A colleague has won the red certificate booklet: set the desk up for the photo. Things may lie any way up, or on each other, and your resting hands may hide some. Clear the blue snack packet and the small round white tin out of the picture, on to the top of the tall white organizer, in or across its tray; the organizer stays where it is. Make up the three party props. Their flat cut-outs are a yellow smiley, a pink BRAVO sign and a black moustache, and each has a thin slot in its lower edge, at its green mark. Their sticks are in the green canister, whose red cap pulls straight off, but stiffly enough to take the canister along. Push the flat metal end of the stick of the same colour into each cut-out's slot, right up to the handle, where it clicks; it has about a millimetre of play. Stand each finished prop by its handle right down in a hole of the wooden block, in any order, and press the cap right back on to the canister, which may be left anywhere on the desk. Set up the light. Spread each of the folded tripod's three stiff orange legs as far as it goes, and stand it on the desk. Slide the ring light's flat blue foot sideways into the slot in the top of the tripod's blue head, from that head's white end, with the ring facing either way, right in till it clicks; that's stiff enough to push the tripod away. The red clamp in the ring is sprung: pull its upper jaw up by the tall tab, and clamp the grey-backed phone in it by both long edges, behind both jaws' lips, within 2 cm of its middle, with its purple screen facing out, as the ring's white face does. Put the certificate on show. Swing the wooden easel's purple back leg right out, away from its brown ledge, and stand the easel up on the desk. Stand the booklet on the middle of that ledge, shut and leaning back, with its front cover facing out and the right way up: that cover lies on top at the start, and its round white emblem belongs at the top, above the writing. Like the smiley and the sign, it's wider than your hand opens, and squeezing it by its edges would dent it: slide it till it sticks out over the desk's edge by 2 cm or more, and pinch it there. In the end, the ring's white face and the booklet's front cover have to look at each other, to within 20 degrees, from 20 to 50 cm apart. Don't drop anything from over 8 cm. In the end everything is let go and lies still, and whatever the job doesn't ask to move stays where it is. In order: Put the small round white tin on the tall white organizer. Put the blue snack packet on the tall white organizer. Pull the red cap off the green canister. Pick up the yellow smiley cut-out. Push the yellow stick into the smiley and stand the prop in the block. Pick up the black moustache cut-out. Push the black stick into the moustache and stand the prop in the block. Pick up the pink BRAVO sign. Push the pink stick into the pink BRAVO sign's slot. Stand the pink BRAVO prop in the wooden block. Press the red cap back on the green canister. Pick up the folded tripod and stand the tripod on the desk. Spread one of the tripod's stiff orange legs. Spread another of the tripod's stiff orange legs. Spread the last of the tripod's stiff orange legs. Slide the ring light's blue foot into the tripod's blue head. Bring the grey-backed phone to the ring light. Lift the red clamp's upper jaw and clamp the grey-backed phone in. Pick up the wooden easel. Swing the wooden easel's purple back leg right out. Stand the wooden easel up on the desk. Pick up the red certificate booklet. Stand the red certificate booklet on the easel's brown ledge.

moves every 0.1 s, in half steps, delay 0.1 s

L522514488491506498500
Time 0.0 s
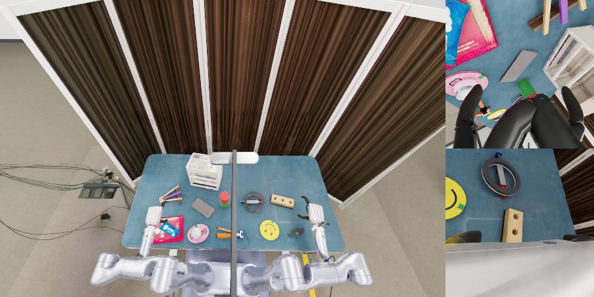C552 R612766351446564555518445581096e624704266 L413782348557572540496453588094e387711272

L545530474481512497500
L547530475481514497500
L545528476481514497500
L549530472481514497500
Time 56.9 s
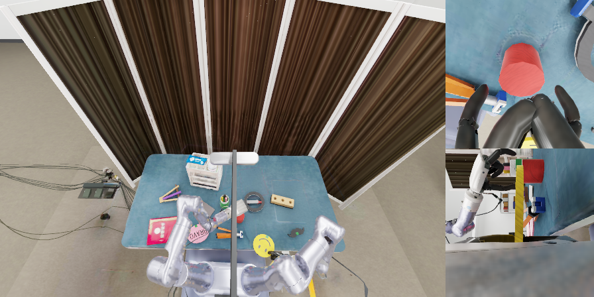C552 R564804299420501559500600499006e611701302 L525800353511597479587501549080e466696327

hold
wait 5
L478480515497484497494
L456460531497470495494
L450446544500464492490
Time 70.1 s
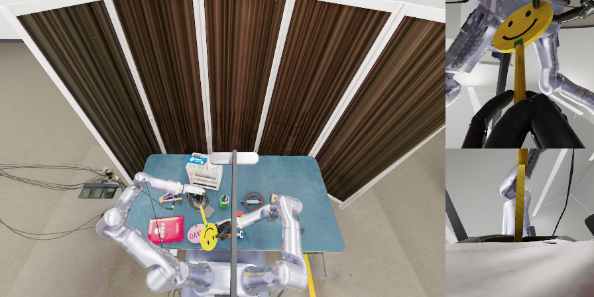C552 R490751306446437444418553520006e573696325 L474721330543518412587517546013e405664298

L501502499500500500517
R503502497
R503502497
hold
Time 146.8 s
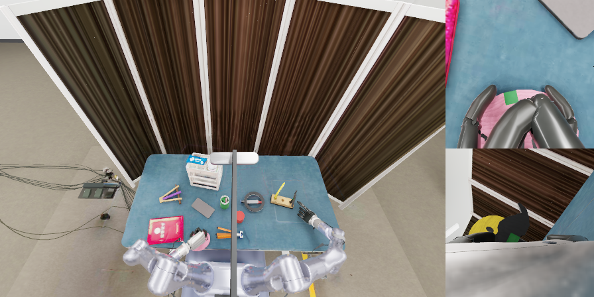C552 R624798370458469585525587544061e615729277 L460817329488586550597500524058e406736289

L505506480
L503506481
L505506480
L504506477
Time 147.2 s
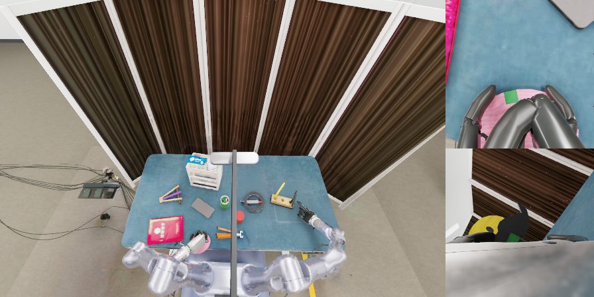C552 R624798370458469585525587544061e615729277 L460817325488586550597499524058e405737287

L503508479
L503508479
L503508479
L503508484
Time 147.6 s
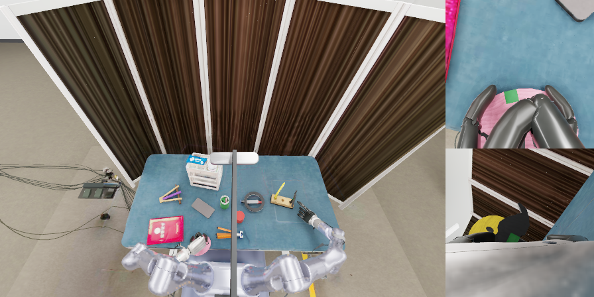C552 R624798370458469585525587544061e615729277 L461817323488586550597499524058e405737285

L501508490
L501508493
L501508493
L501508493
L501508493
L501508493
L501508493
L501508493
L501506493
L501506493
L501508493
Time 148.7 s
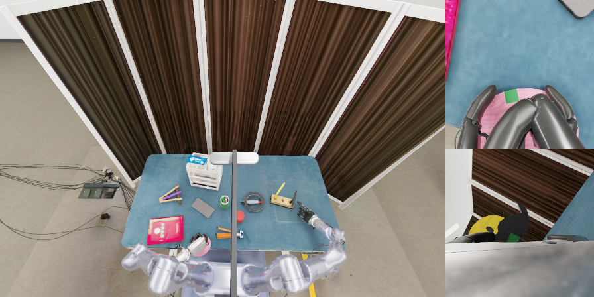C552 R624798370458469585525587544062e615729277 L461817322488586550597499524058e405737285

L500508494
L500508494
L500482500
L497458506
L490442508504504504500
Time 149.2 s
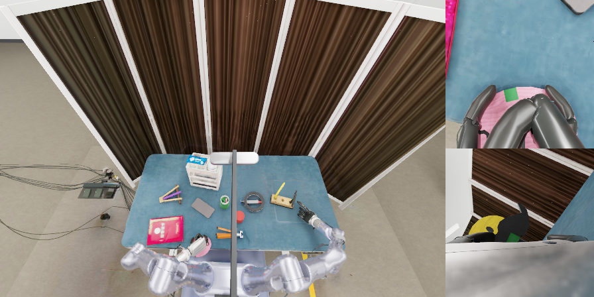C552 R624798370458469585525587544062e615729277 L462816321488587548597500524059e404736286

L483444501510508509500
L482464484515516516500
L480484474519522520500
L479492470519524520500
